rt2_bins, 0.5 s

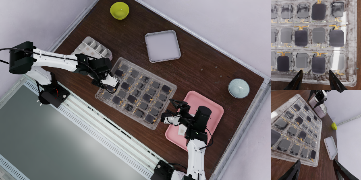R 261 -188 145, 20 87 -45, 63 23 74, 64. L 194 150 53, 11 -42 -90, -99 -11 -7, 51. Camera -17 -179 1175, 23 16 -96, 58 -81 0

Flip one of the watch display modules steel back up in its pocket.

0 129 128 128 127 128 129 83 128 128 128 128 128 128 119
